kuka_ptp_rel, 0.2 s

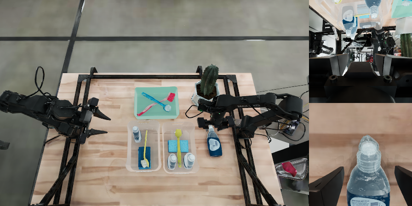R joints -20 79 34 -53 -14 67, 13 -297 36, -27 -2 -96, 3 -100 1, 56. L joints -16 40 50 -40 -8 -2, -49 212 294, -12 -87 -47, 99 -15 3, 49. Camera -297 13 1043, 42 0 -91, 0 -100 0

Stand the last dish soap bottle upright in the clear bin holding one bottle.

R: PTP_REL {A1 -0.64, A2 0.74, A3 -0.95, A4 1.49, A5 0.11, A6 -0.63}
R: GRIP(56.1)
L: GRIP(50.2)
